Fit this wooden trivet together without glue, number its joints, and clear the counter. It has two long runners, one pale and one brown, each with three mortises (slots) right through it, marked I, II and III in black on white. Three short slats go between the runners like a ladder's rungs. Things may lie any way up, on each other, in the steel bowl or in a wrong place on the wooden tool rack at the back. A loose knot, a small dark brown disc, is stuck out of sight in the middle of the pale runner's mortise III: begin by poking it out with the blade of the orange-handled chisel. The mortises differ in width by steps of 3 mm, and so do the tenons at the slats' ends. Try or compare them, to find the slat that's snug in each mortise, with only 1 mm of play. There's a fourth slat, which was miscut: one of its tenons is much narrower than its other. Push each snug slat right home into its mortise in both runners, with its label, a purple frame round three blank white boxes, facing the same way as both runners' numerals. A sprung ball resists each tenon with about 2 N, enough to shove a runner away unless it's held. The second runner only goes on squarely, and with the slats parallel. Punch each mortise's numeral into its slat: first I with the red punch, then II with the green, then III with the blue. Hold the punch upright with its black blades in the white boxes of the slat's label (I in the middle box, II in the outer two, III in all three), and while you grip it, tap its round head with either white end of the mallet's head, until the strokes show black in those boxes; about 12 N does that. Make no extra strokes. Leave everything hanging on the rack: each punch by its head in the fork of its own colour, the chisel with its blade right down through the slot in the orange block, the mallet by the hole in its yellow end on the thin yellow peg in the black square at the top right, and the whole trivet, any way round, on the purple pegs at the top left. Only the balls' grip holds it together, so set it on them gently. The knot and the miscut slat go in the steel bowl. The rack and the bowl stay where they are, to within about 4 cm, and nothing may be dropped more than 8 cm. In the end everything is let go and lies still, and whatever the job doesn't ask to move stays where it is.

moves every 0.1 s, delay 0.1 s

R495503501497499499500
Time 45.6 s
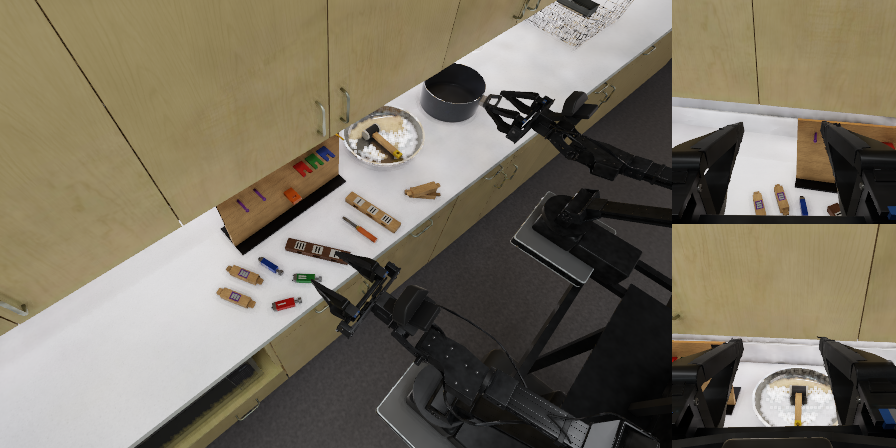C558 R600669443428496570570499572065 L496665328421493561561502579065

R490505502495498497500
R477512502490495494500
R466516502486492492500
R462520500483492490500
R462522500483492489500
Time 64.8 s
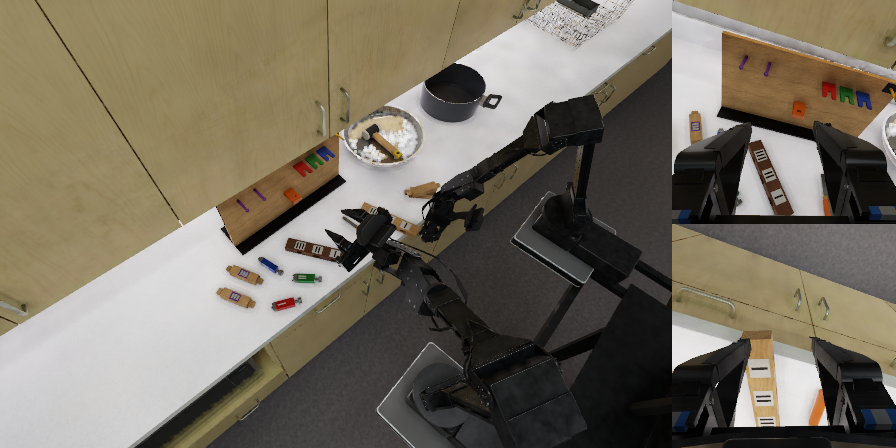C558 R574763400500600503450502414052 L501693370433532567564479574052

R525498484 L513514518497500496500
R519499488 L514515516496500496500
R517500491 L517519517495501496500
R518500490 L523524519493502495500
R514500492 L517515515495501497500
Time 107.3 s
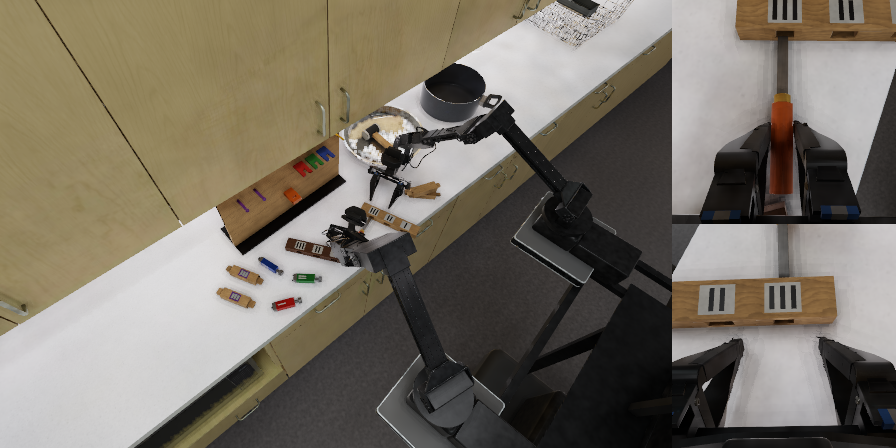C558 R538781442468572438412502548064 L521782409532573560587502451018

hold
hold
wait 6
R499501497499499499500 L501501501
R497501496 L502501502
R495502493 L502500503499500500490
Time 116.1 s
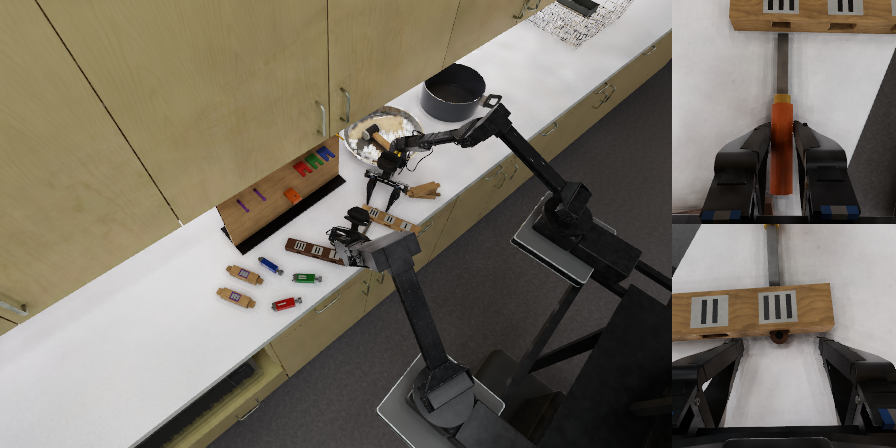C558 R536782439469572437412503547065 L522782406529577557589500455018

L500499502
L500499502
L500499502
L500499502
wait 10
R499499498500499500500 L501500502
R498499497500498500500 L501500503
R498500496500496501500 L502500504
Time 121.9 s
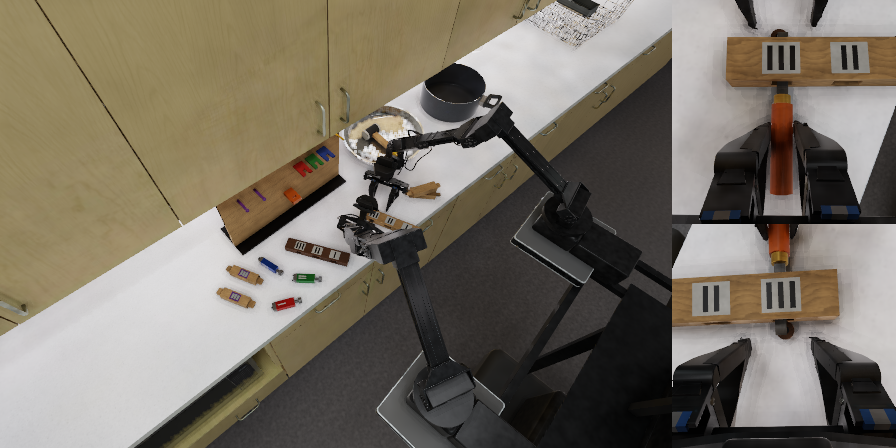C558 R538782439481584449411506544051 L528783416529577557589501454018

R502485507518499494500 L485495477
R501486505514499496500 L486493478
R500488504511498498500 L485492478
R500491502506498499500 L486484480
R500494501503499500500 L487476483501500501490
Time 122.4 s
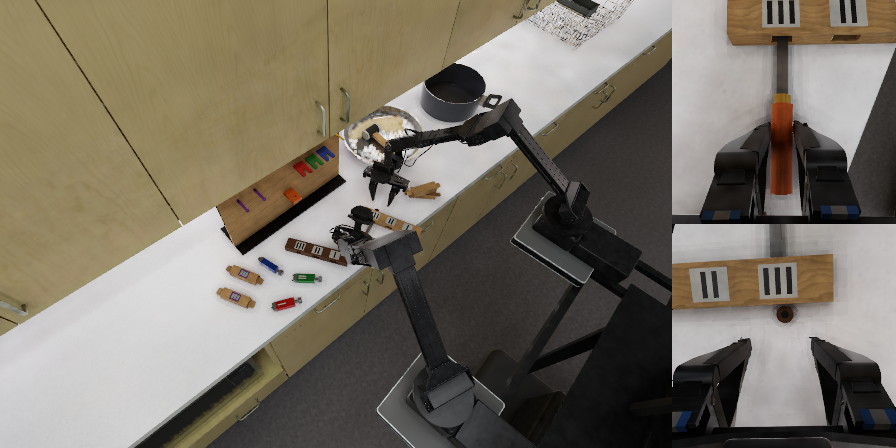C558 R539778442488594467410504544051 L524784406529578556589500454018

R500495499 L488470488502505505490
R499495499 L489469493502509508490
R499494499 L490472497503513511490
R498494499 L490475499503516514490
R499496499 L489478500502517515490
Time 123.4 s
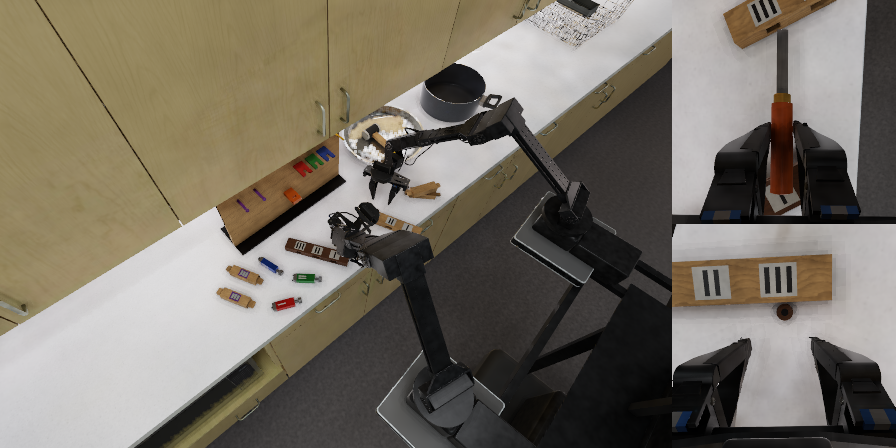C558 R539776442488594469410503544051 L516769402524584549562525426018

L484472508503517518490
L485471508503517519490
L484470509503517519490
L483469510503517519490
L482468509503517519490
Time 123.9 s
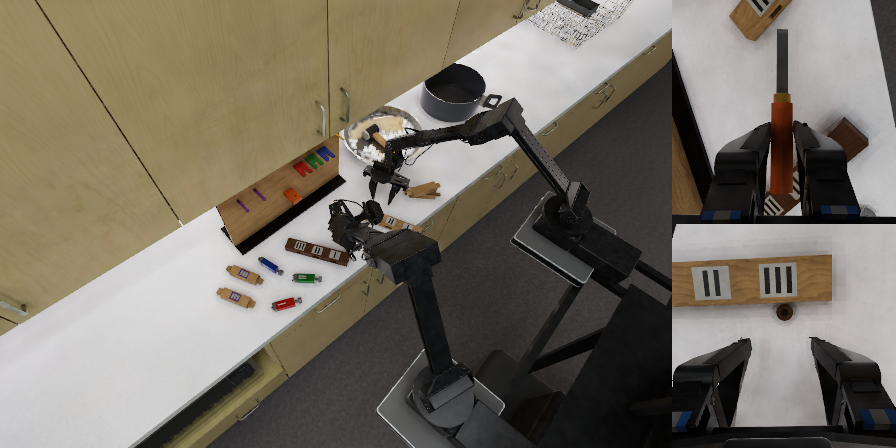C558 R539776442488594469410503544051 L510761404514588545533539414018

L481467509503517520490
L481466510503516520490
L482465510502516520490
L482465510502515520490
L482464510502514519490
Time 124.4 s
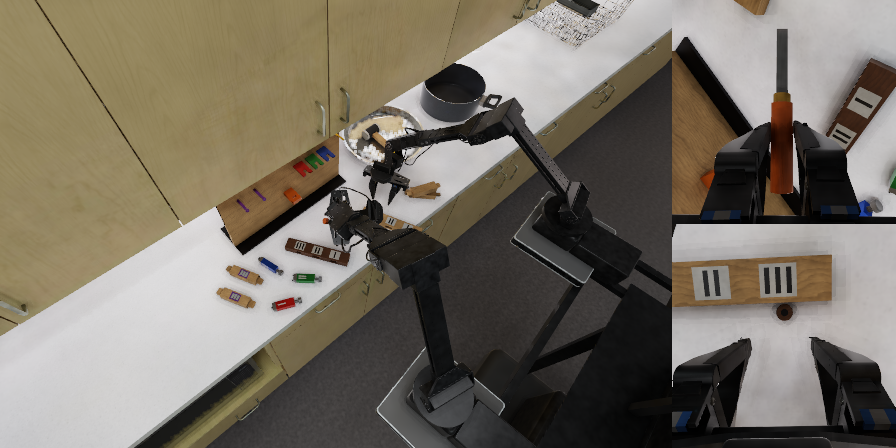C558 R539776442488594469410503544051 L502752406501590544499544410018

L481462510502514520490
L480460510502514521490
L480458511502514521490
L480457511502514521490
L477461516502514522490
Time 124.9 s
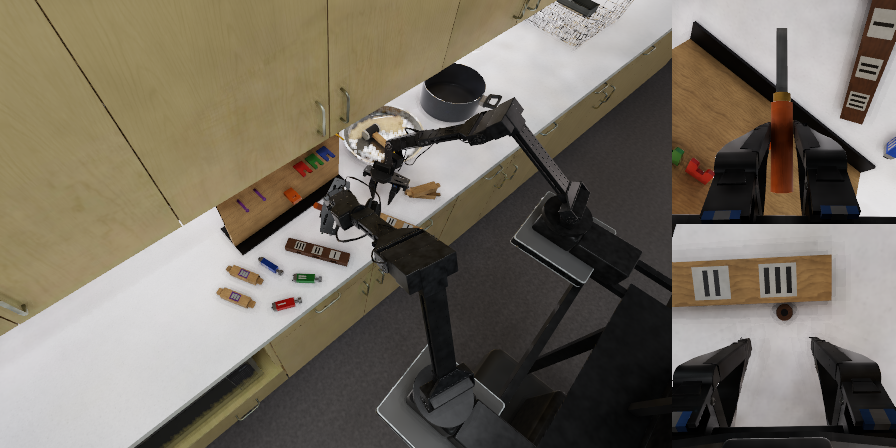C558 R539776442488594469410503544051 L495740409486588544469539413018

L474465519502513522490
L470474525502513522490
L468483529501512521490
L476493522500509515490
L476496521499508515490
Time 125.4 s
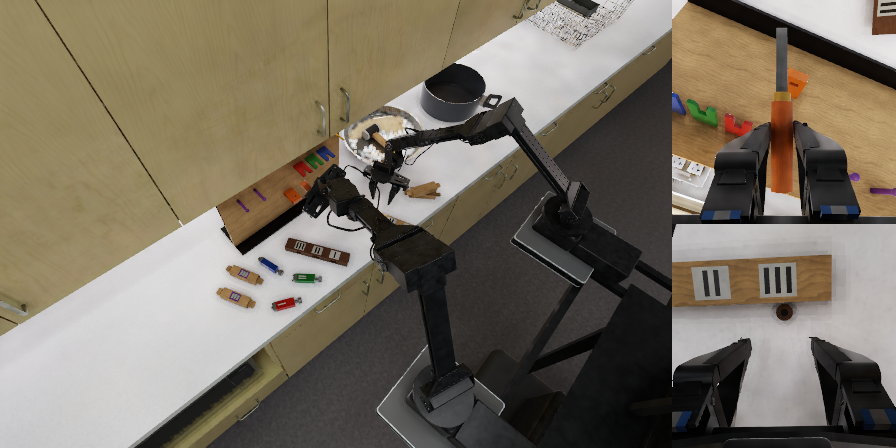C558 R539776442488594469410503544051 L483730419469581550442525423018

L473496523499508516490
L479497518499507512490
L480497516499506512490
L480496516500506512490
L479495515500506513490
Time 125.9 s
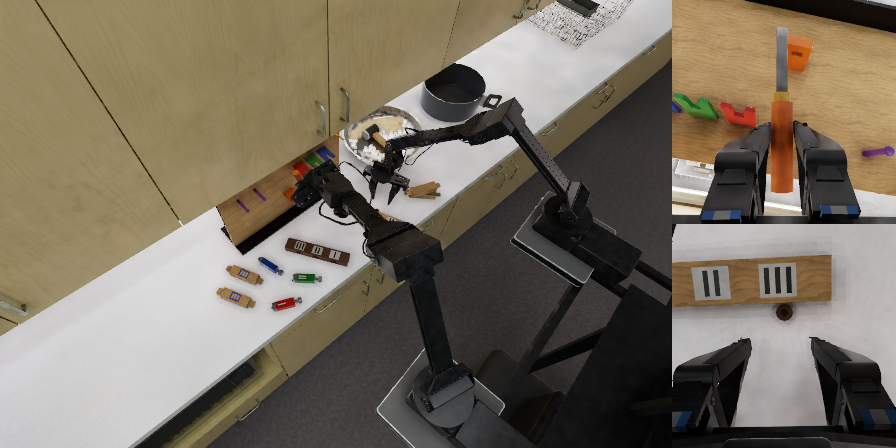C558 R539776442488594469410503544051 L476730426461576552431513428018

L483496512500505510490
L484497509500504509490
L485498507500503508490
L486498506500503507490
L486497505500502506490
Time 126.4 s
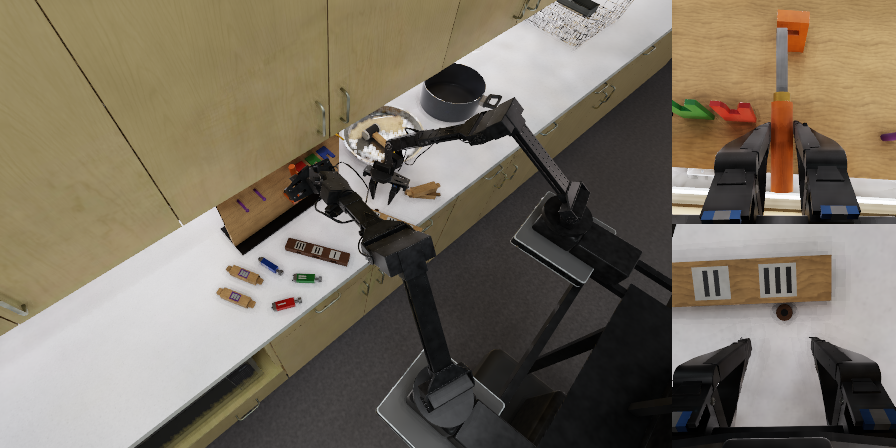C558 R539776442488594469410503544051 L471731431456572554425504433018

L487497504500502505490
L488499502500501505490
L490501501501501504490
L492501500
L492498499
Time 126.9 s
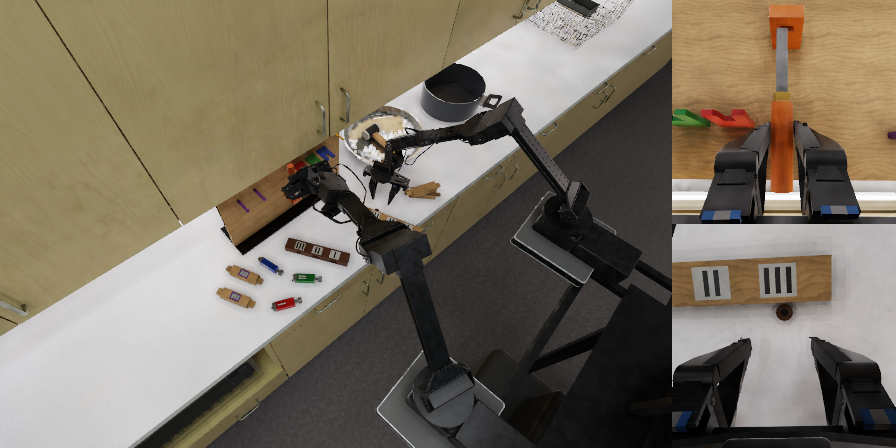C558 R539776442488594469410503544051 L469733433454570555423499436018

L492496499
L493497498
L493497498
L493496498
L494496498
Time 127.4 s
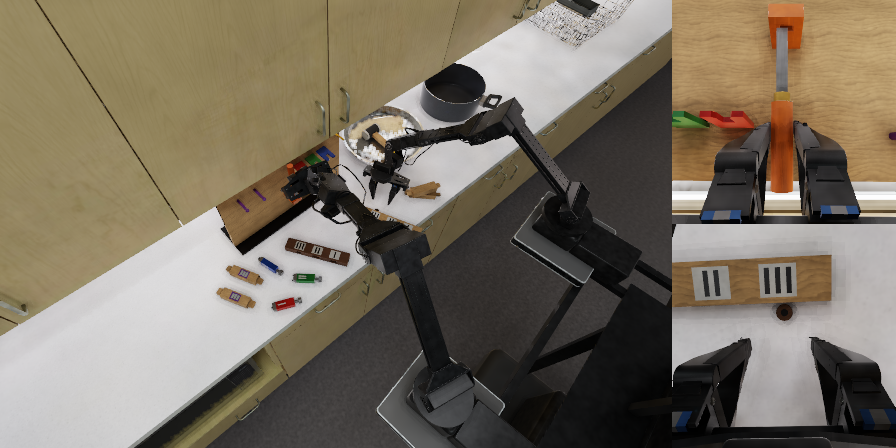C558 R539776442488594469410503544051 L469733433453569555423499436018

L496497499
L499497501
L501497501
L501498501
L501498501
L500498501
L500498500
L501498501
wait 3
R498501498500500500487
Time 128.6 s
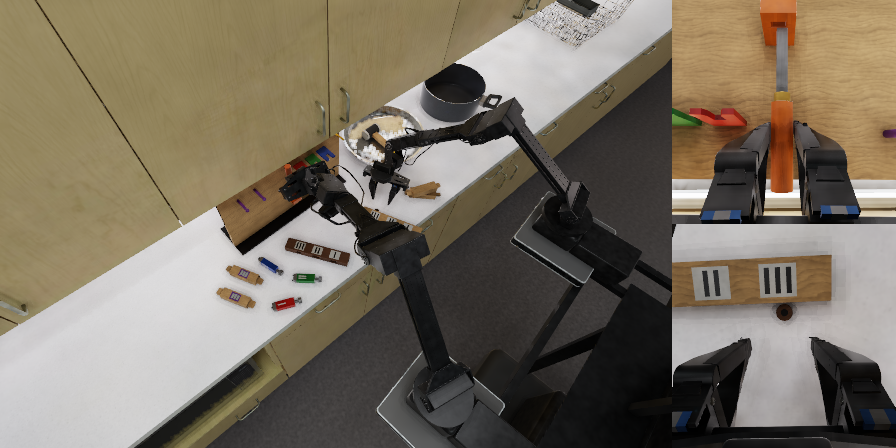C558 R539776442488594469410503544051 L467732432453569555424499435018

R497502497500500500487
R497504494500500500492
R496505493
R496506494
R496507494
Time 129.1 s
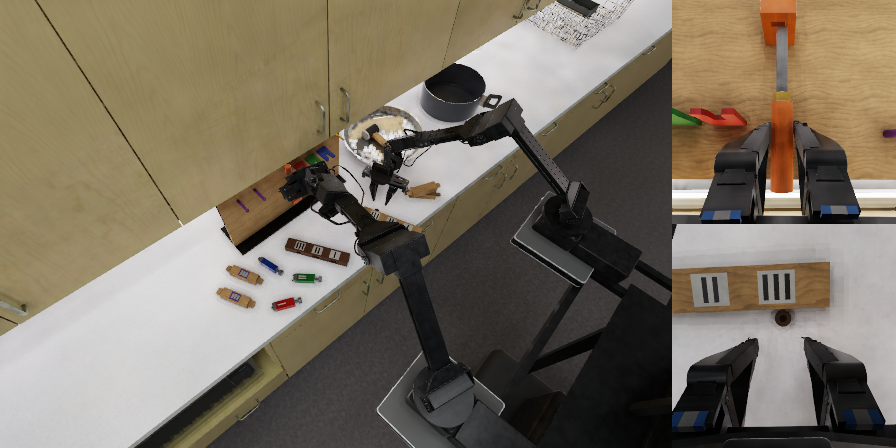C558 R538776440488594469410503544039 L467732432453569555424499435018

R496509493
R497509494
R496508494
R496509494
R496509494
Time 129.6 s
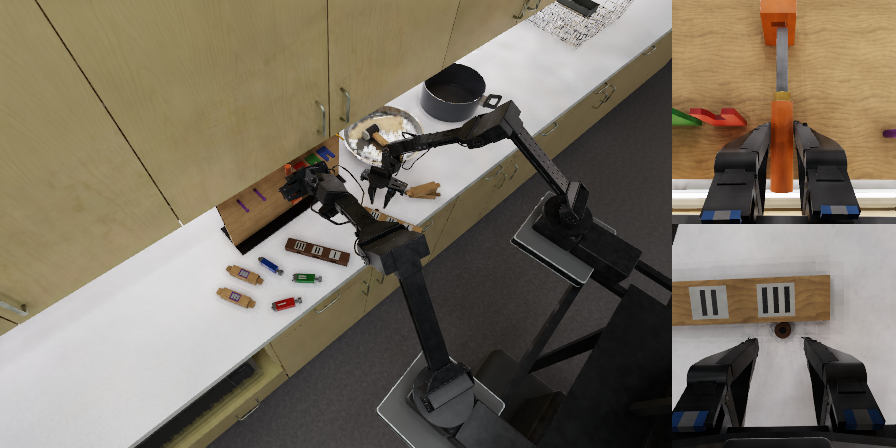C558 R536777438488594469410503544039 L467732432453569555424499435018

R496510495
R497511496
R498512497
R499513498
R499512499
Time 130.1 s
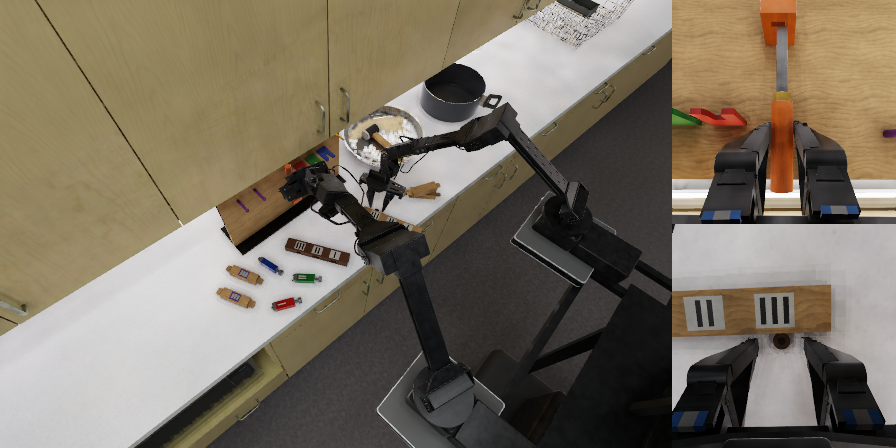C558 R535780436488594469410503544039 L467732432453569555424499435018

R499511499
R499510499
R499509499
R499509499
R499509499
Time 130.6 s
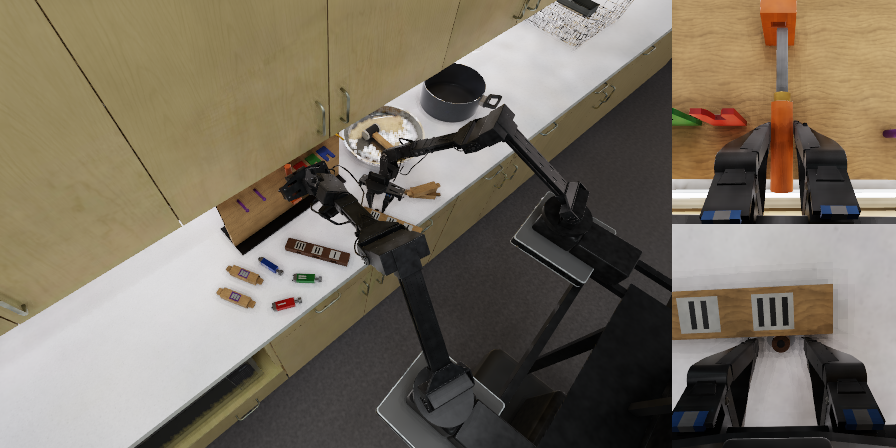C558 R535782436488594469410503544039 L467732432453569555424499435018

R500509499
R499508499
R500508499
R500509499
R500500500
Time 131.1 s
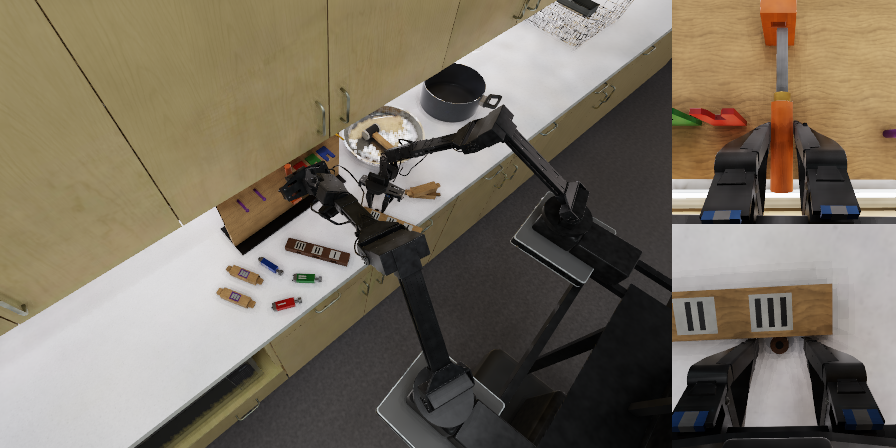C558 R535783436488594469410503545038 L467732432453569555424499435018

hold
hold
hold
R500501500
R500500500
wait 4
R500500501500501500468
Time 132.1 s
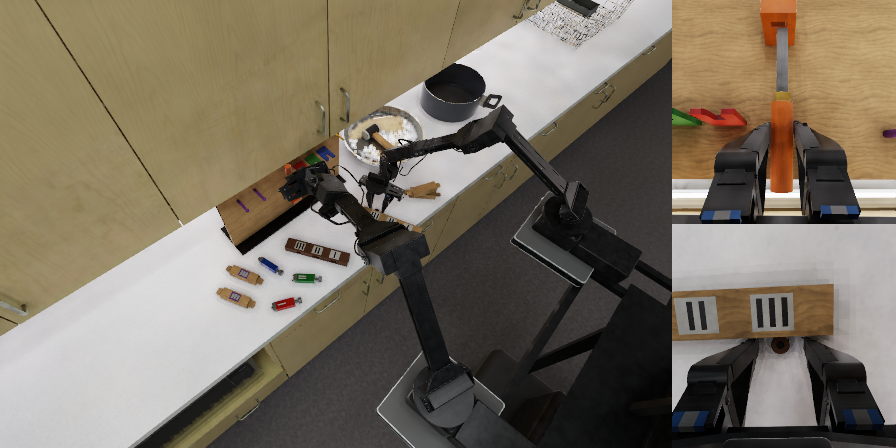C558 R535783436488594469410503544038 L467732432453569555424499435018

R500500500500501500468
R499499501500500501480
R500500500500500500492
R500500500500501500492
R500500500500501500492
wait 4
L501500500
L502500501
L503501501500499500490
L503501502
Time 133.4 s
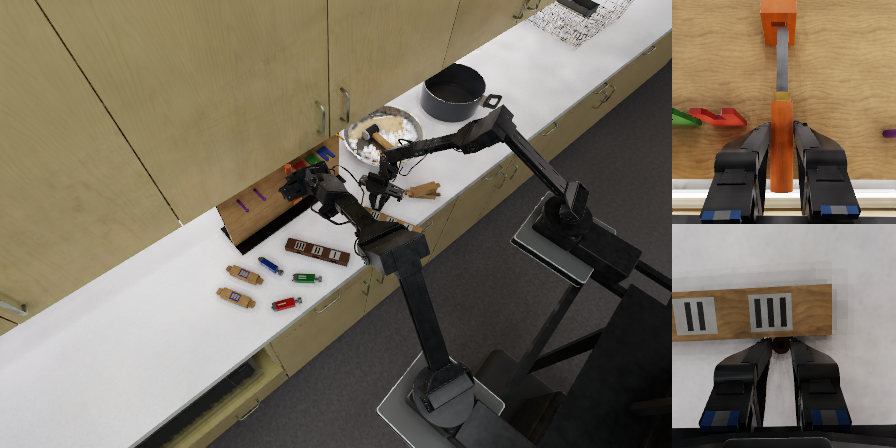C558 R535783436488594469411503545015 L467732432452569555424499435018

L505501503500500501490
L506501503
L505501502
L503502501
L502501500
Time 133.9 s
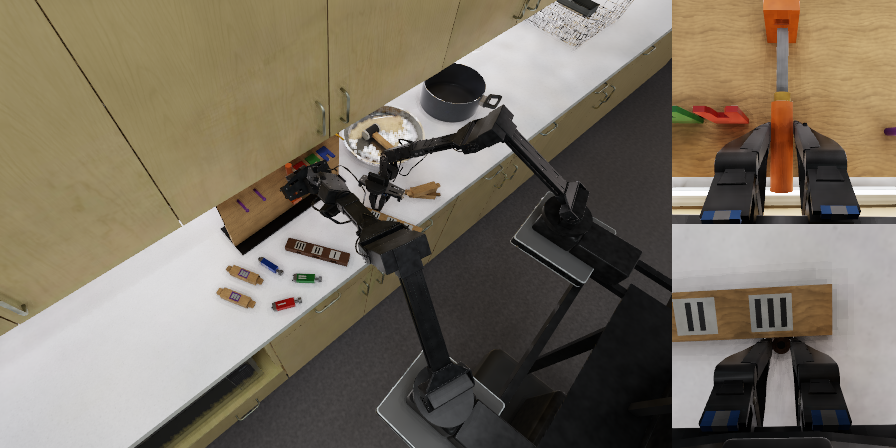C558 R535783436488594469411503545015 L468732433451568555425499434017

L502503500
L502503500
L502502500
L502502500
L502501501
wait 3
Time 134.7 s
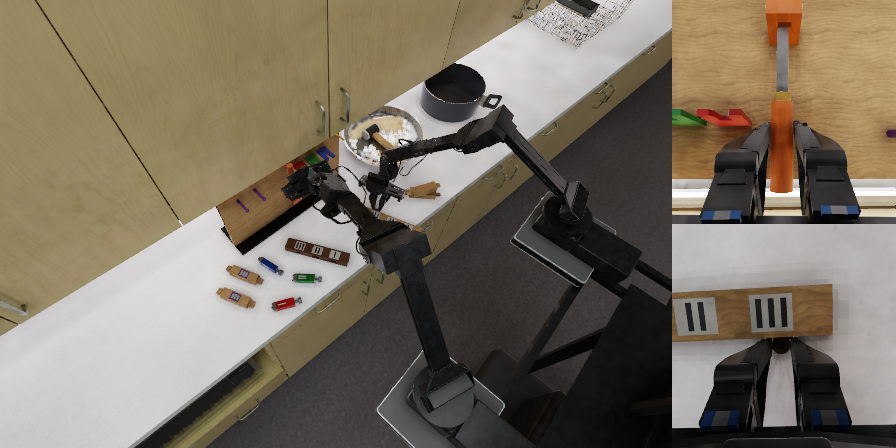C558 R535783436488594469411503545015 L468732433452568555424499435017

hold
L500501500
L500502500
L500503500
L500505499
L500507499
L501508499
L501510498498500499490
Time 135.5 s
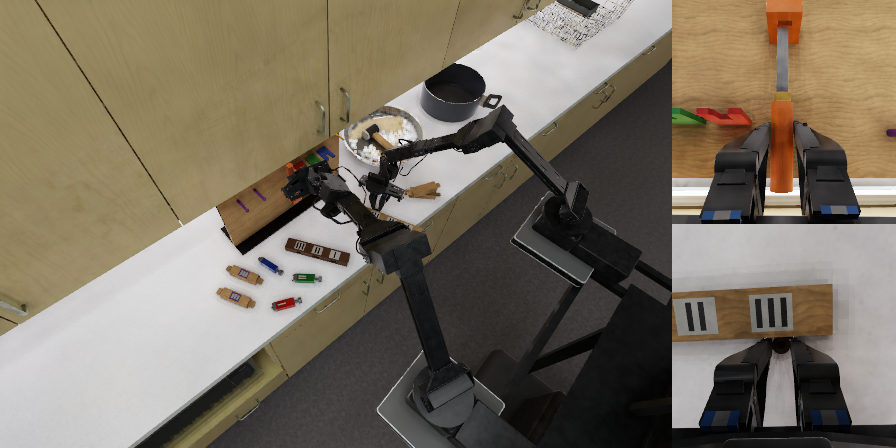C558 R535783436488594469411503545015 L468732433451568555424499435017

L501512498
L501513498
L501514499
L501514499
L501516498
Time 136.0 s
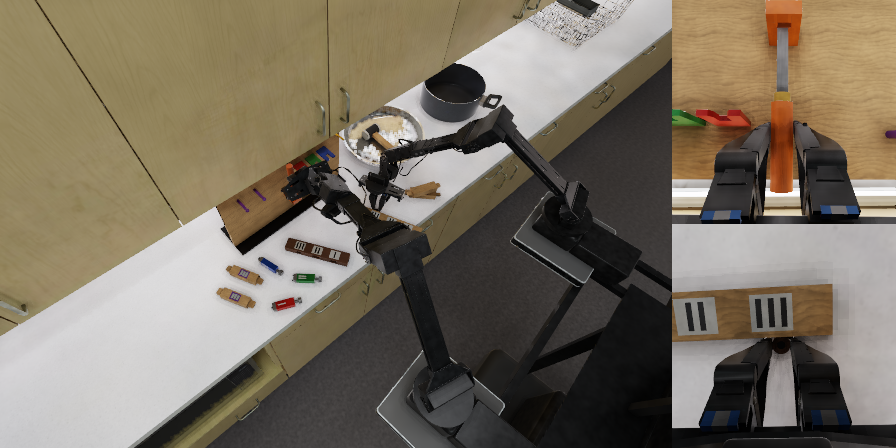C558 R535783436488594469411503545015 L468733433451568555425499434017

L502518498
L502521498
L502522498
L502523497499500500490
L502523498
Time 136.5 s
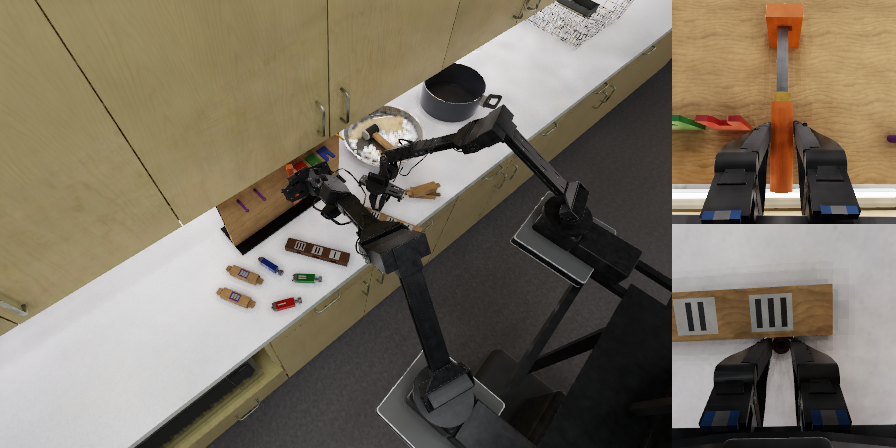C558 R535783436488594469411503545015 L468734433451567555425499434017

L503525498
L503523498
L503523498
L503524498
L503525497
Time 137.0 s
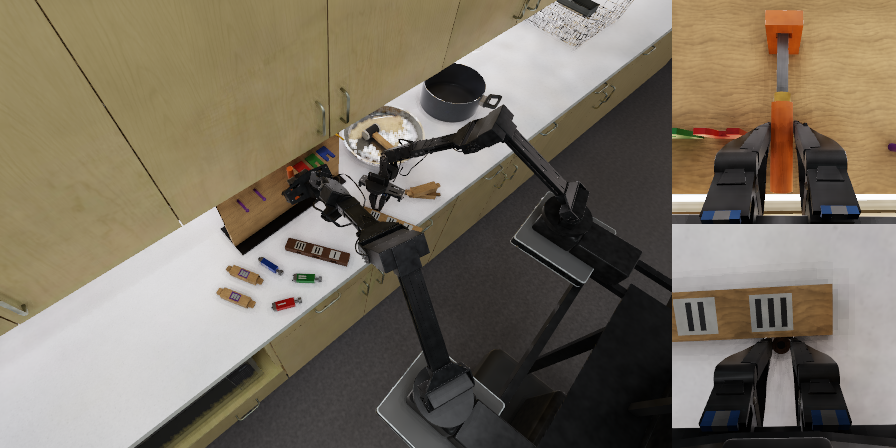C558 R535783436488594469411503545015 L468736433450566556425499434018

L502524497
L503525498
L503524498
L503524498
L503524498
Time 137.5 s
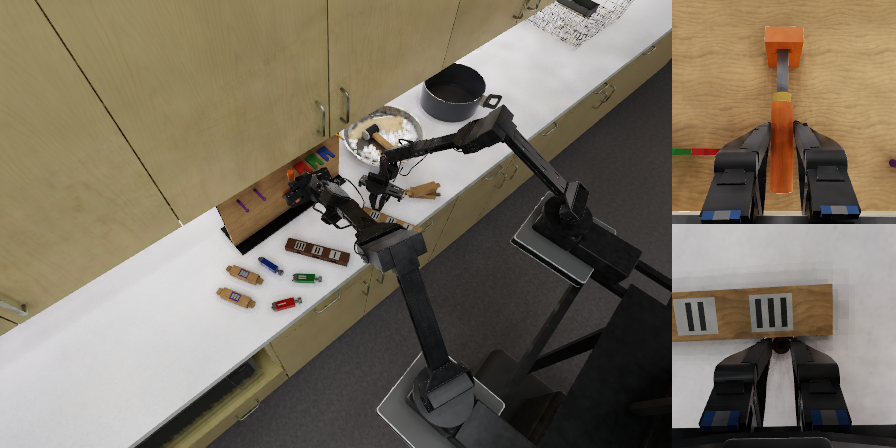C558 R535783436488594469411503545015 L468740433450566556425499434018

L503523498
L503522498
L503523498
L502522498
L503520499
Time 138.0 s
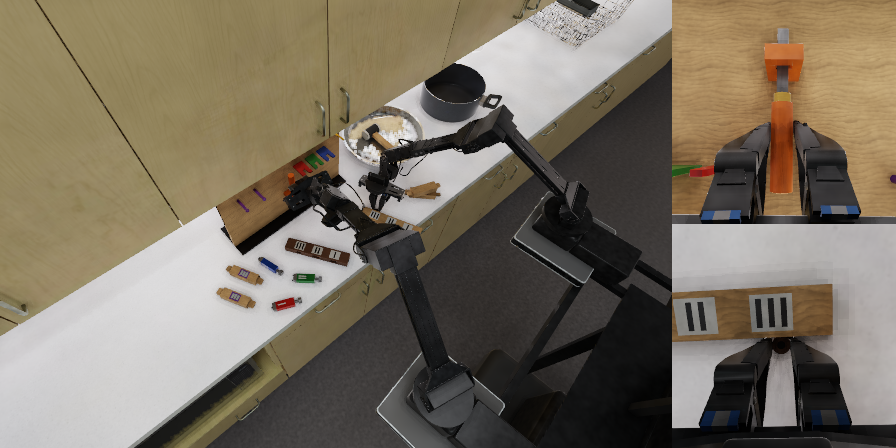C558 R535783436488594469411503545015 L468744433450566556425499434018

L503520499
L502518498
L502516498
L502514499
L502514499
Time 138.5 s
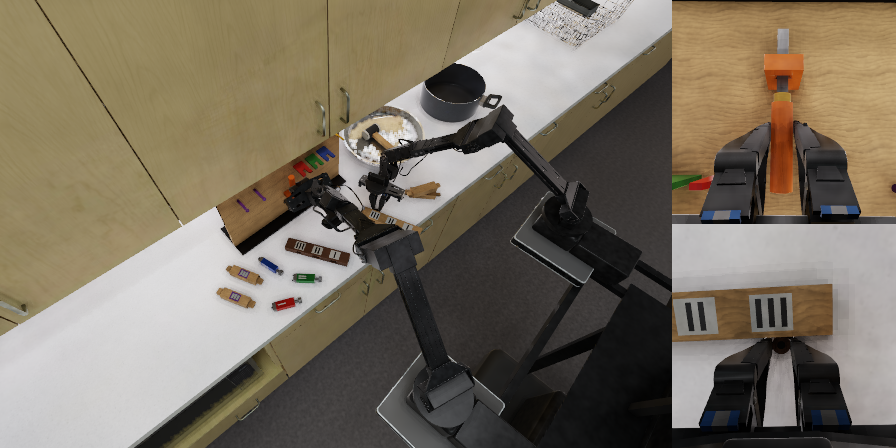C558 R535783436488594469411503545015 L468746433450567556425499434018

L502513499
L502513499
L502511499
L502508499
L502505499
L502504499
